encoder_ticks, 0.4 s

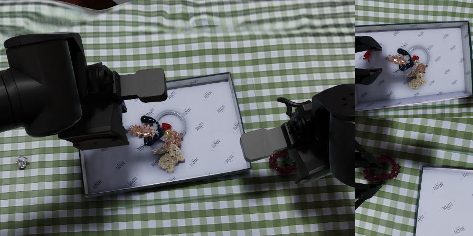R joints -62 -52 106 -114 -6 52 44, 346 -221 26, 1 1 -100, 98 19 1, 28. L joints -82 39 -111 -106 46 52 -29, 414 126 91, 1 -20 -98, -100 -1 0, 35. Camera 158 27 904, 30 -2 -95, -6 -100 0
1343,1459,3248,746,1980,2637,2554,28,1116,2495,785,848,2569,2634,1713,35

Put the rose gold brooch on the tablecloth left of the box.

1300,1427,3244,679,1978,2673,2594,29,1109,2475,770,859,2544,2608,1688,35
